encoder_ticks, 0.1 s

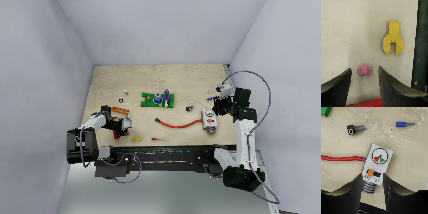R joints -12 53 57 -52 -22 -24, 240 -305 215, 68 24 -70, 35 -94 1, 31. L joints 6 76 31 -48 46 94, 171 223 35, 3 -72 -70, -100 -5 0, 44. Camera -163 8 966, 48 0 -88, -1 -100 -1
1917,2647,2693,1452,1796,1771,31,2111,2910,2397,1506,2573,3119,44

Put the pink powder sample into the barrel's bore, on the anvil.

1917,2647,2693,1452,1796,1771,31,2108,2918,2390,1525,2561,3121,44
